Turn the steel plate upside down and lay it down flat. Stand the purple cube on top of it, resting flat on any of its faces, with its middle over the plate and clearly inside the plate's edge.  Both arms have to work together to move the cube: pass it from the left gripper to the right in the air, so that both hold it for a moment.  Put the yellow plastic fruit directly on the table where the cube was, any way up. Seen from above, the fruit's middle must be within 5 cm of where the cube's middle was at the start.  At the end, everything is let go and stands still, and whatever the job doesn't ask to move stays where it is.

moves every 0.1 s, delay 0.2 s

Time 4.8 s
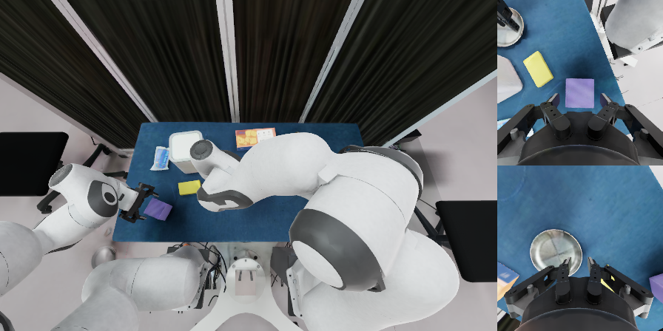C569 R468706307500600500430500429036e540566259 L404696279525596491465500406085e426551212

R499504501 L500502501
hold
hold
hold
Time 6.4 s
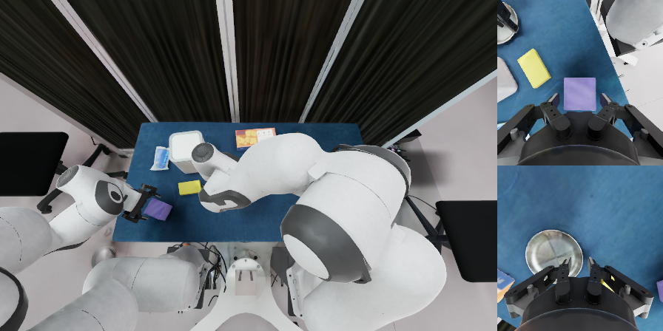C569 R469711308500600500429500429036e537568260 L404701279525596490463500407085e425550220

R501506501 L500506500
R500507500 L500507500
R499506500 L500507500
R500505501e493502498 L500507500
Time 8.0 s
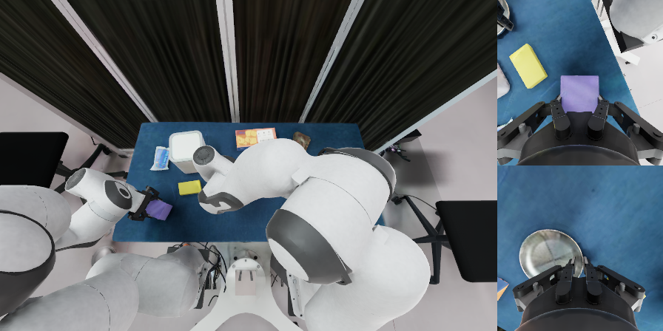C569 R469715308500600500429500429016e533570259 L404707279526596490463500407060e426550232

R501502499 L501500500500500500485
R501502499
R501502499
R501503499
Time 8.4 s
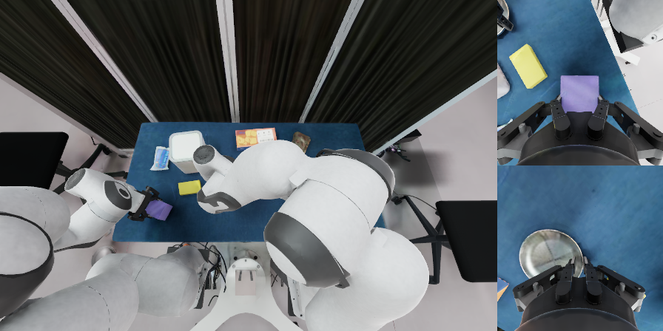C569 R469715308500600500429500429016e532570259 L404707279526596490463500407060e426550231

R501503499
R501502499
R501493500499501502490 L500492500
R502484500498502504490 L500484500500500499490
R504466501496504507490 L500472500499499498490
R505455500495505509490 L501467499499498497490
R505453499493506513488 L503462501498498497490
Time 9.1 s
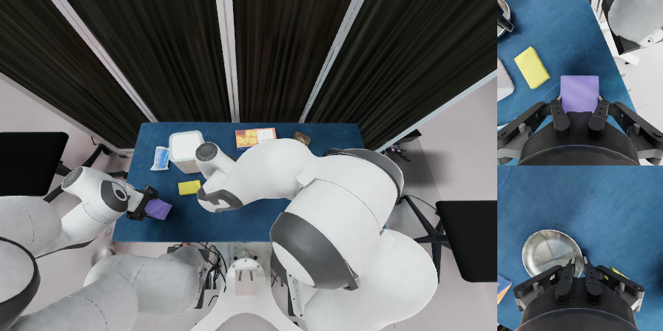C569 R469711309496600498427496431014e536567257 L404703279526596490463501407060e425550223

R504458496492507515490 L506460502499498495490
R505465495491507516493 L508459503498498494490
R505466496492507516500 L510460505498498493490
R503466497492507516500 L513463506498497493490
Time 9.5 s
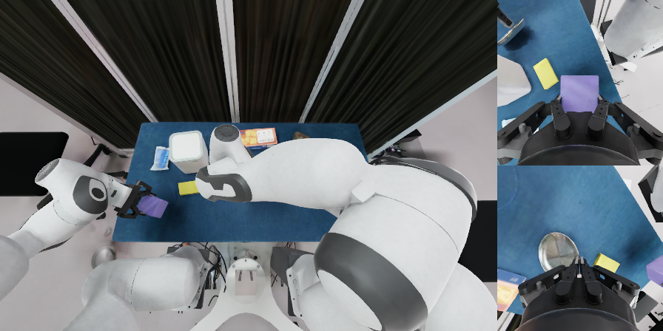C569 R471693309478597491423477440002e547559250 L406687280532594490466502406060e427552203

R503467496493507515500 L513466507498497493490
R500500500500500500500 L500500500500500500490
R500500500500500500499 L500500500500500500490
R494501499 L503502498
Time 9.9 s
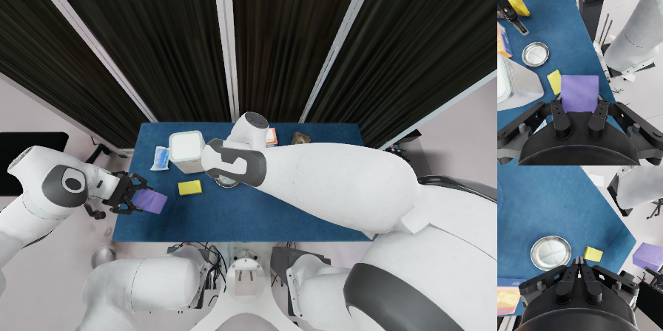C569 R474681309460590485424458451001e552554242 L410673282540591490470503405060e428555194

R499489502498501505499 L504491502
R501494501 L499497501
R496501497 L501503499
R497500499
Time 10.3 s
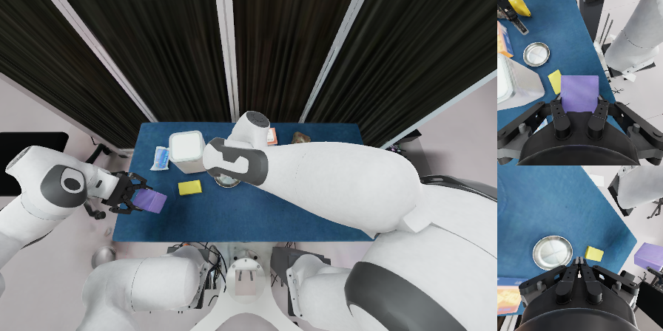C569 R474681309460590484424457452001e552554242 L410673282540591490470503405060e428555194

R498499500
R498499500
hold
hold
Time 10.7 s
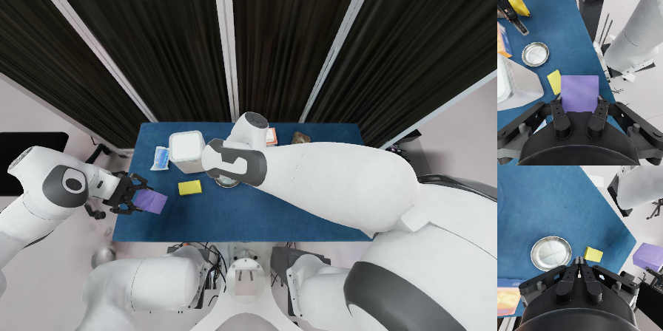C569 R474681309460590484424457452001e552555242 L410674282540591490470502405060e428555194

hold
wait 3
R500503499502498498499
R499506499504496495499
R498512498507493491514
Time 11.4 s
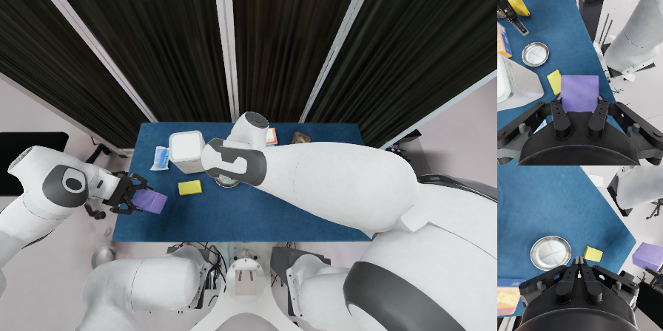C569 R473681309460590484424457451001e552555243 L410674282540591490470502405060e428555194

R497516498508492489510
R497519498509491488514
R498519499510490488506
R497518499510490487513
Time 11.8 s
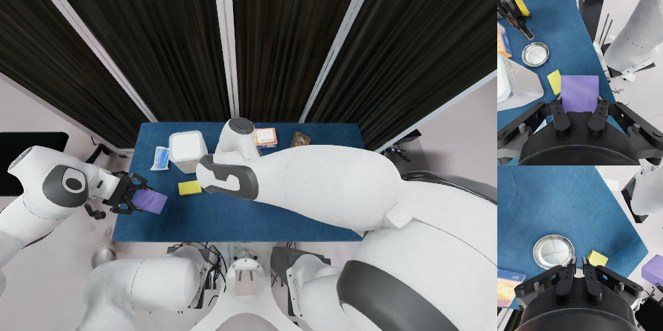C569 R472686308472596489426472439013e550556244 L410674282540591490470502405060e428555194

R497517499510491487508
R497519500510491487510
R498521501509491488505
R499515502506495493500
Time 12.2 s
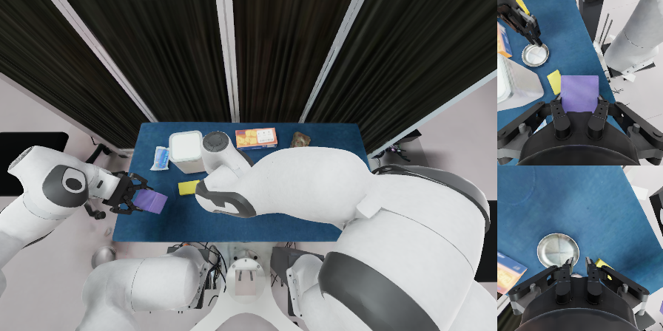C569 R471693306491600500434494425027e545558247 L410674282540591490470502405060e428555194

R499511503504497495500
R501509503505496495500
R499512500505496495500
R497512500503497497500
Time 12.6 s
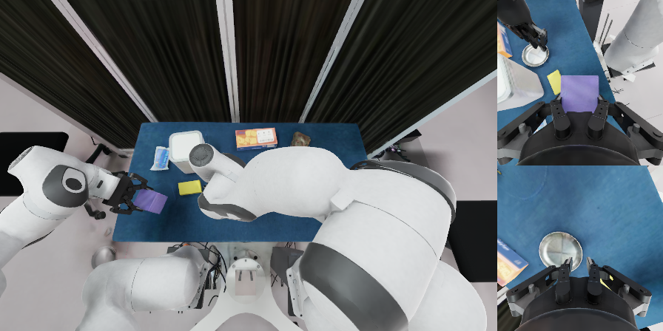C569 R471699307502600508440508420031e541561250 L410674282540591490470503405060e428555194

R500508503503497497500
R500504503502498498500
R499505499502499498500
R499506500502498498500
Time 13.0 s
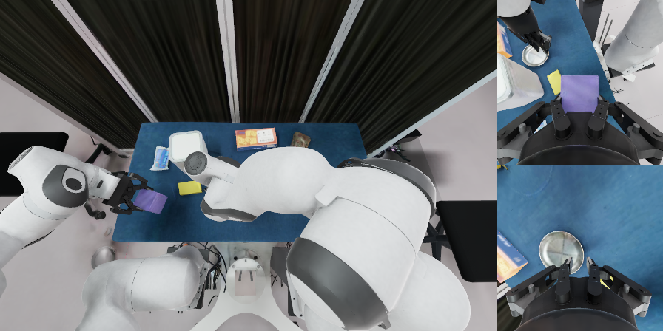C569 R471703307506599513445514418031e537563251 L410674282540591490470503405060e428555194

R500508501503498497500
R498507501502499498500e489503497
R499503501e492501495
hold
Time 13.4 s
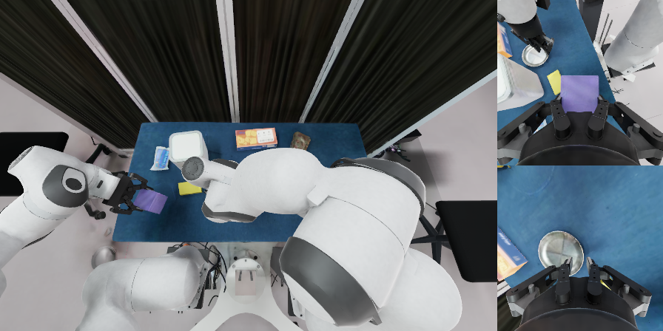C569 R471706307509598516448518417031e535564251 L410674282540591490470503405060e428555194

hold
hold
hold
hold
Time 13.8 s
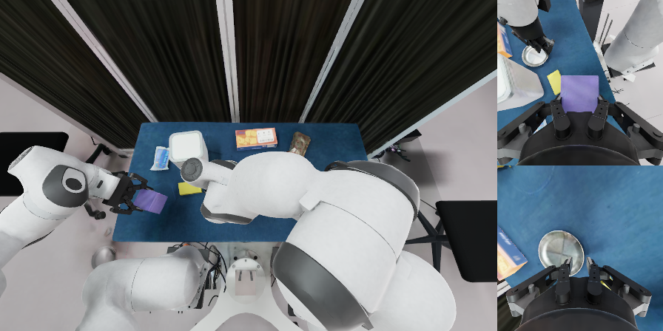C569 R471706307510598516448519417031e533564250 L410674282540591490470503405060e428555194

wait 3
R499502499
R499505499
R499507499
R499509500
R498508501
R498507501e490504497
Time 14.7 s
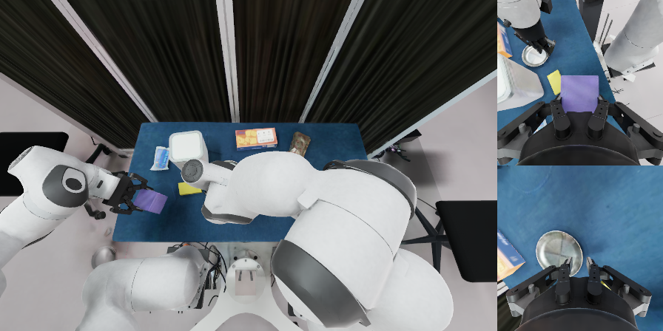C569 R471708306510598516448519417031e533564251 L410674282540591490470503405060e428555194

R498507501e489504496
R498507500
R499507500
R500508502
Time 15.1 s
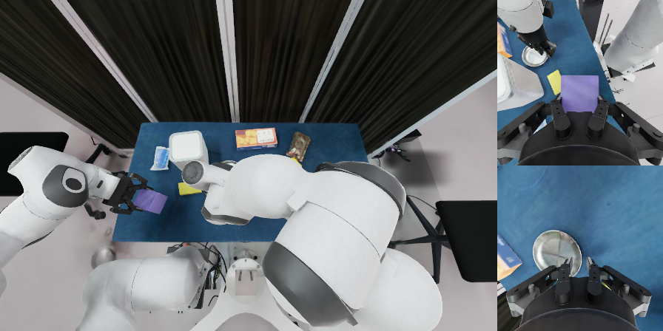C569 R471710306510598516448519417031e530566251 L410674282540591490470503405060e428555194

R499508502
R499506501
R499505502e490503496
R499505501e489503494
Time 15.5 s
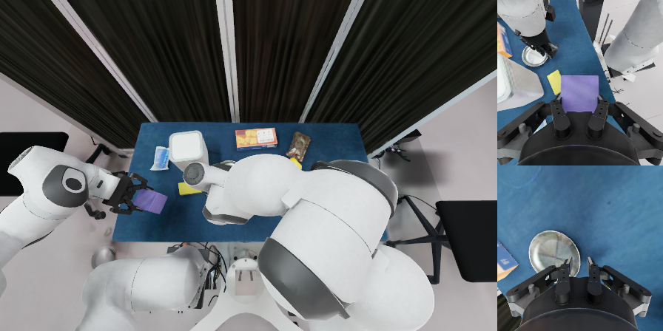C569 R471713306510598516448518417031e529567252 L410674282540591490470503405060e428555194

R498504500500500500492
R500503501500500500492
R501500504500500500472
R500500503500499500477
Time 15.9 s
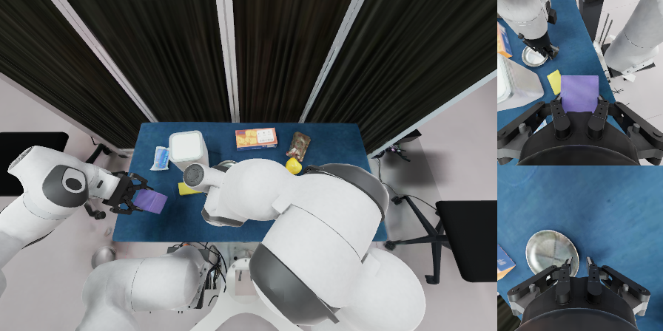C569 R470715306510598516448519417026e526568250 L410674282540591490470503405060e428555194

R500500501500500500480
R500501501500500500489
R501502501500500500490e494501496
R501502501500500500490e494501496
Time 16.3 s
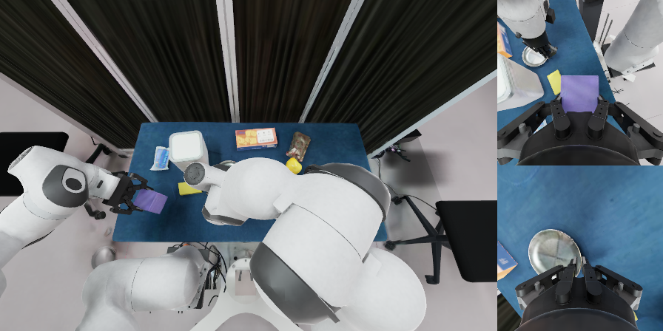C569 R471714307509598516448519416010e526568250 L410674282540591490470503405060e428555194

R500502500500500500490
R500502499
hold
hold
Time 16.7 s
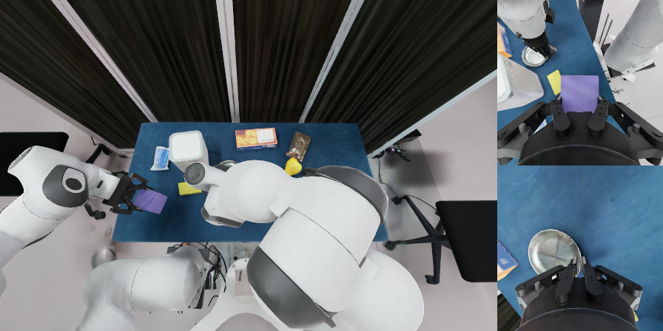C569 R471714307509598517449519416010e526568249 L410674282540591490470503405060e428555194

R501493501
R502485502
R503471505
R504463506
R505460505499501501492
R505461503498501502493
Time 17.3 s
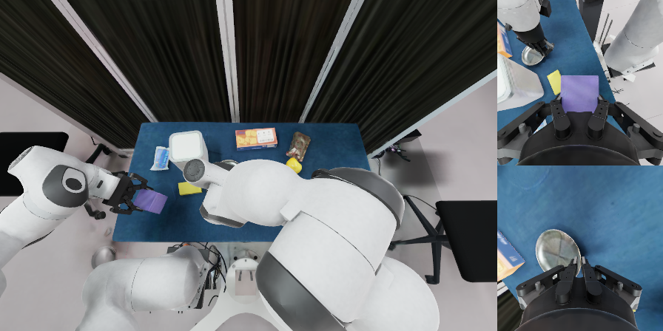C569 R472707308509598517448519417007e529564247 L410674282540591490470503405060e428555194

R505464501494504507494
R504466499492507511500
R504471497490508514500
R502473494491508514500
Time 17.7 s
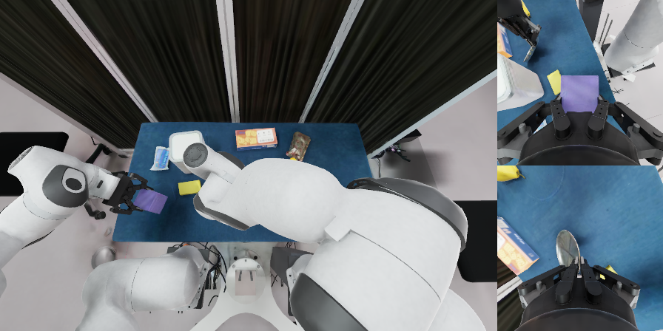C569 R473690310501599510441509420004e539557241 L410674282540591490470503405060e428555194

R500475493491507514497
R501475495491507513497
R502481496493505510497
R500486498496503508497
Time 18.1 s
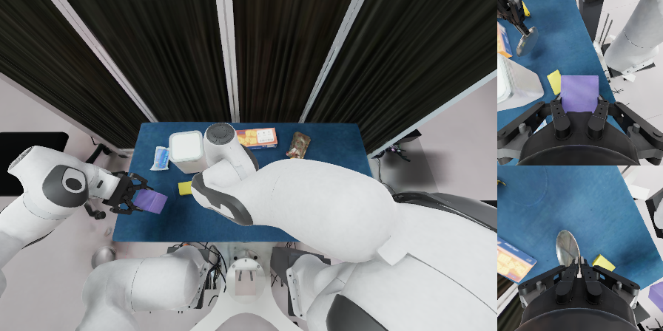C569 R474682309485599500433489427003e546554236 L410674282540591490470503405060e428555194

R498493497498501504497
R498496498
R500497500
R499497500
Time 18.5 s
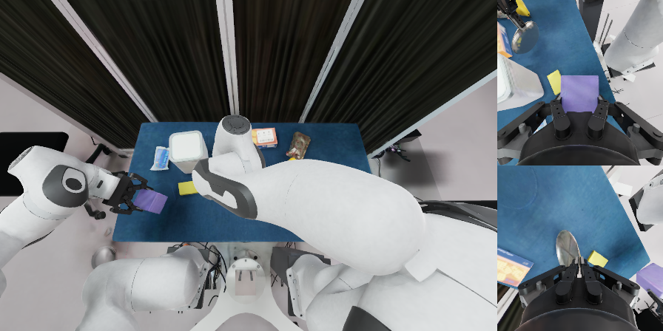C569 R475678308476597495431479431003e549552234 L410674282540591490470503405060e428555194

R499497500
R499498500
hold
hold
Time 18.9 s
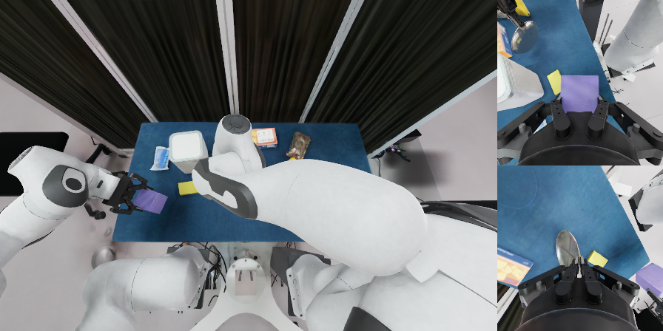C569 R475677308476597495431479430003e549552234 L410674282540591490470503405060e428555194

hold
R500500499499502503497 L502499501500500499490
R501500497497504505497 L505498502500499498490
R502501496494506509497 L506498503499499498490
R502501495492507512497 L506499504499499498490
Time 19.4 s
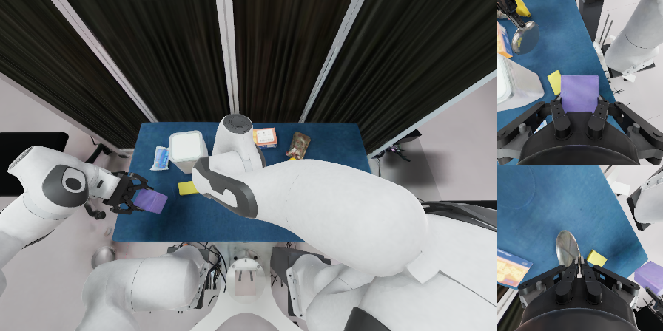C569 R474677308474596494430476432003e549552234 L411673282541590490470503405060e428555194

R501501495492508514497 L507499505499498497490
R502501494492508514497 L509498505499498496490
R501501492491508514497 L510497505499498496490
R501501493491508514497 L511497506499498496490
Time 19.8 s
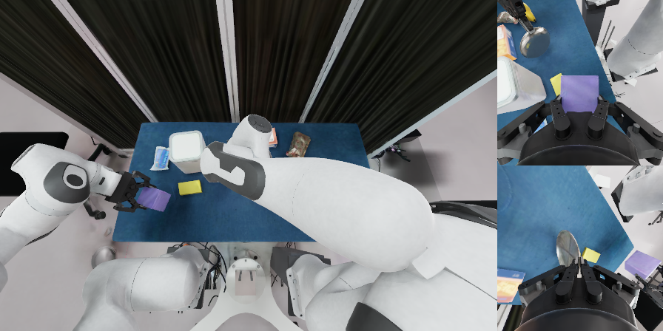C569 R475677306457589487429457444003e551552234 L414673284545589490472503404060e427554196

R502501495492509514497 L512497507499498495490
R502502495492509514497 L514497507499498495490
R502503494491508514497 L515496508499497494490
R501503495491508514497 L515496508499497494490
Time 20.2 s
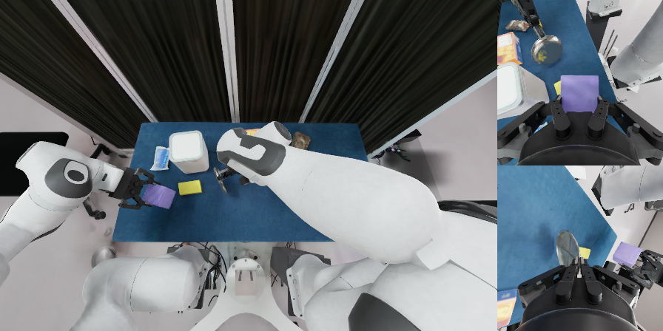C569 R475677303435574483435435462003e552552235 L419672287552585490476503403060e425554198

R501506496491509513497 L515497508499497494490
R501508495492509513497 L515497509499497494490
R501511496492508513497 L516496509499497494490
R502513497492508513497 L515496508499497494490
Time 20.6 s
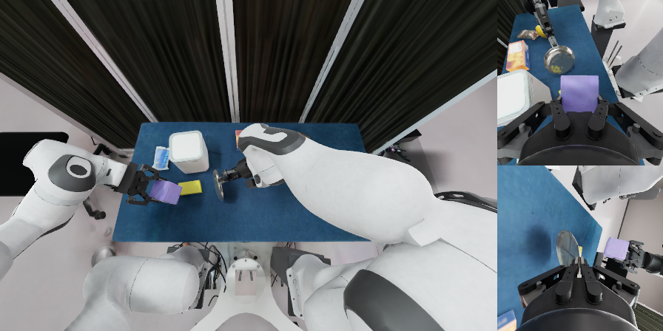C569 R476679301422560483444420478003e552553239 L425670290559581491480504402060e424553201

R501513498494506510497 L515496508498497494490
R501511498495505508497 L515497508498498494490
R501510499497502504497 L514497508499498495490
R503512500 L514496508499497495490
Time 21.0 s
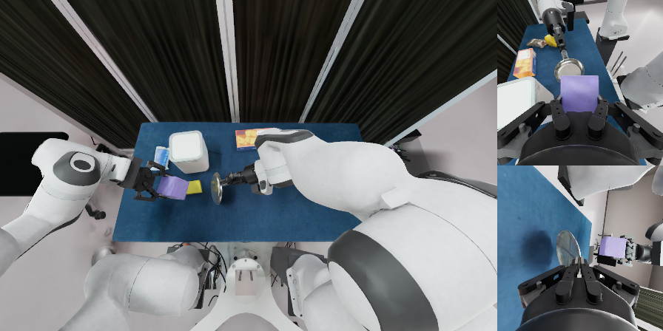C569 R476683300411544486456410492003e551556246 L431669293566575492484503401060e423553204

R508513501 L513496507499497494490
R511511502 L513497506499498494490
R516512502500500499514 L513498507499498495490
R518515502500500499506 L512497507499498496490
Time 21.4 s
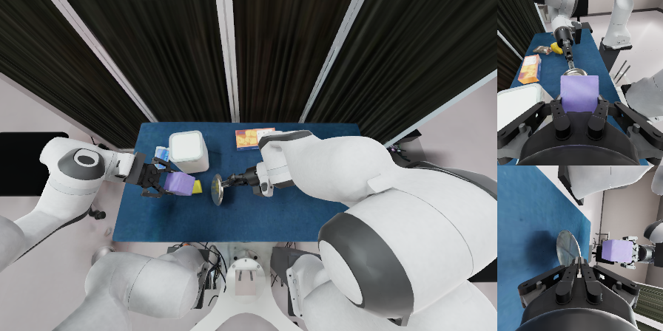C569 R478687300410541486459409494003e550558251 L437667296572569494488503401060e422552207

R518519501500500498508 L512497506499498496490
R517519501500500498500 L511497506499498495490
R515521502500500497507 L511498506499498495490
R514522502500499496500 L510498506500498496490
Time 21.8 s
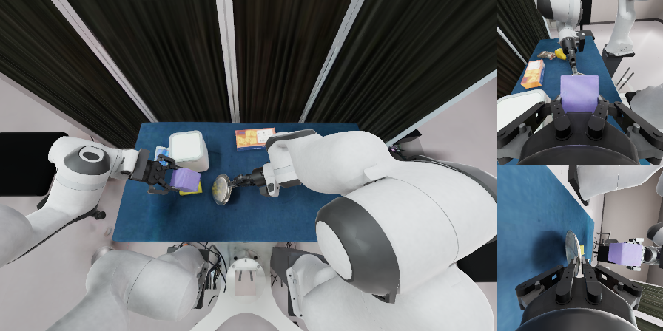C569 R485693301411543487458410494011e551561255 L442666299576564495491502400060e421552210

R511524501500499494508 L510498505500498497490
R510525502501500494505 L509497505499498496490
R506523501501500494507 L509498504499498496490
R504524500500500493500 L509499505499499497490
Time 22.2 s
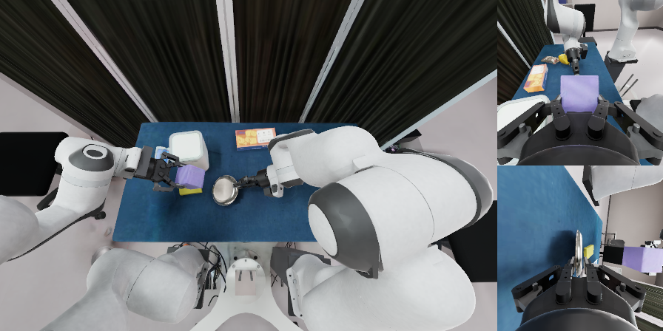C569 R490702302414549488452413493020e549564259 L447665301580560497494502400060e421552213

R502519500500500494506 L508499505500499497490
R500515500500500495500 L508498504499498497490
R508507501 L507498503499498497490
R516502503 L507498503500499497490
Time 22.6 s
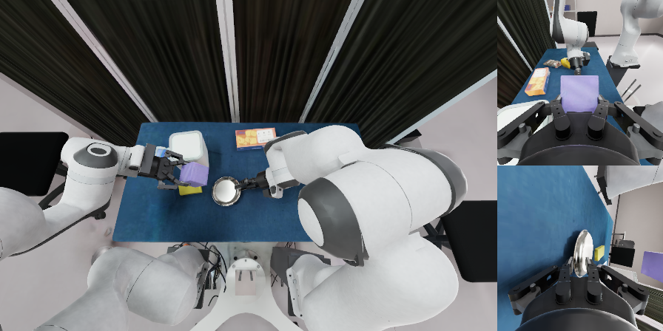C569 R492710302418556488445417492027e547566262 L450664303583556498497501400060e421551216

R520491503503497500500 L507499503500499497490
R520483501507495500500 L506500503
R510474498511492500509 L505499503499499498490
R503471496513490499509 L505498503
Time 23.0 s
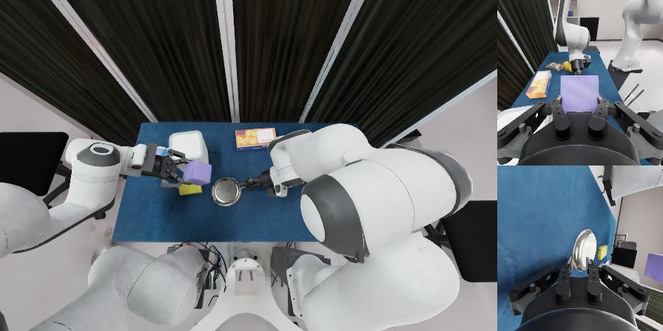C569 R498709303419558488444418487028e549565261 L453664305585553499498501400060e421551217

R499471497514489498512 L505499502499499498490
R498472498514489498506 L505499502
R496474498513489499509 L503499501500499498490
R494476498514489499505 L503499501
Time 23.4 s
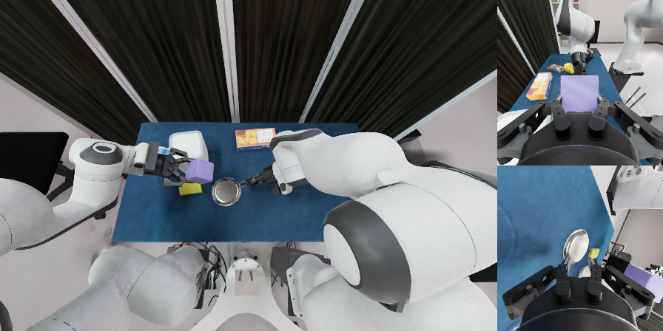C569 R499697303421560489447424463041e553558250 L455663306586551500500500400060e421551219

R490478499514489499508 L502500501e504499505
R487478499514490498505 L503500501499500499490e505499506
R486479500514490498508 L502500500
R485480500514490498505
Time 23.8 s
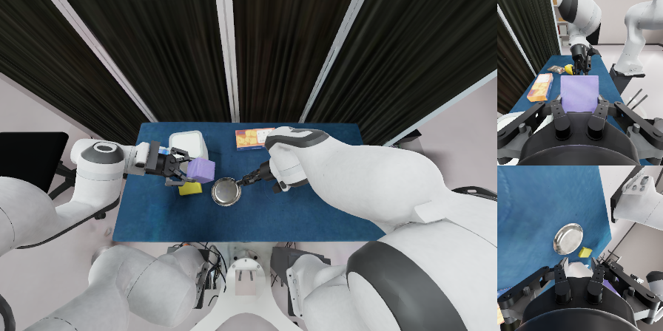C569 R495686304423563489455435439051e556553240 L456663307587549500500500400060e422551219

R485480499514489499508
R485481501514489499505
R485480502514490499508
R484480502515490498505
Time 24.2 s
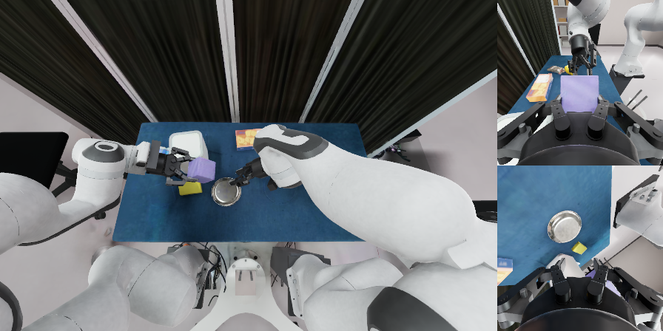C569 R488677304425566491466451420061e557551232 L457663307587549500500499400060e423550221

R484480500515490498510
R484479501514490498505
R486480502514490499509
R487483502512491499505
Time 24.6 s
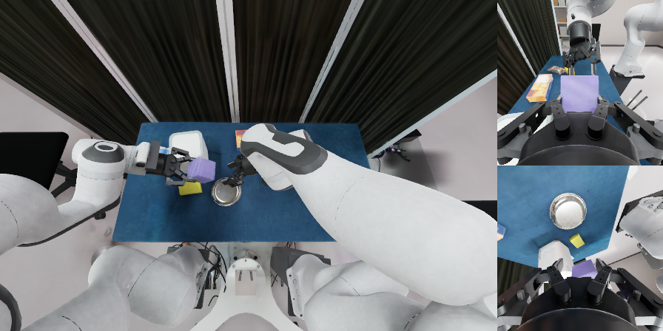C569 R481667305427568495479471407071e559549225 L457663307587549500501499400060e423551220

R492490501508494499500
R493492501507495499504
R494492502507495499505
R494491500506496499500
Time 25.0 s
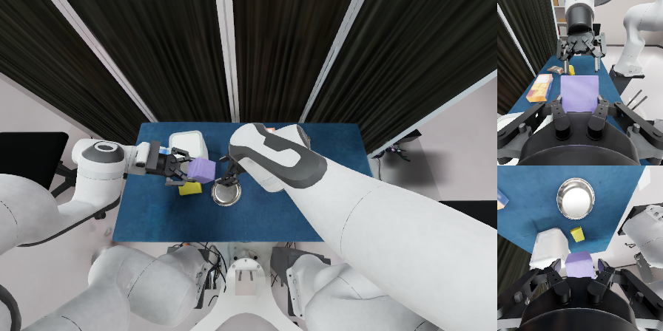C569 R476661305428569497491486401079e560549221 L457663307587549500500499400060e423551220

R495494500504497499500
R497496500504497499500
R498498501503498499500
R498497501503499499500
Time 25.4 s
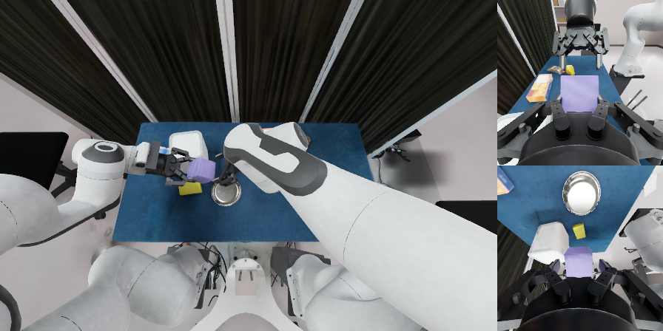C569 R473657305428570498497494400083e561549220 L457663307587549500500499400060e423551220

R497496500503498499500
R496495500504497499500
R497497500
hold
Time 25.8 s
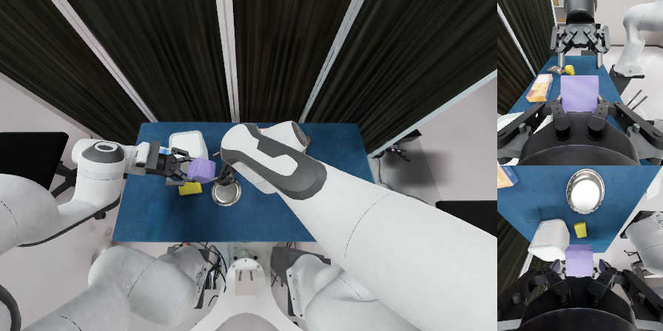C569 R472655306429570499500499400083e561549219 L457663307587549500500499400060e423551220

R501502500
R501502500
R501502500
hold
hold
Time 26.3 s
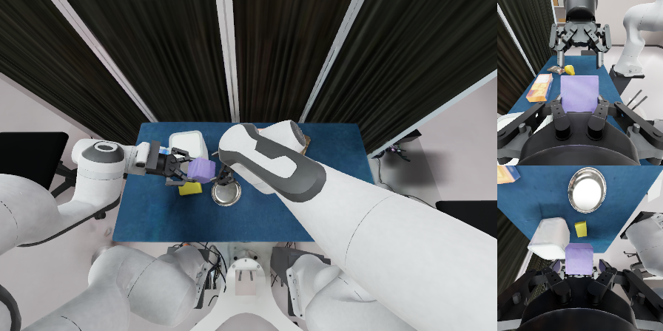C569 R471655306429570500501500400083e561549219 L457663307587549500500499400060e423551220

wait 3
R495504500
R489509500
R485513501
R486512501
R492506501
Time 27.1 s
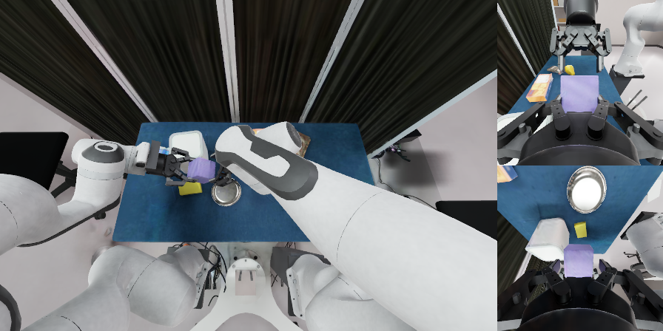C569 R468659305430571499501500400083e559549221 L457663307587549500500499400060e423551220

R493504501
R493504501
R493507501
R496504501
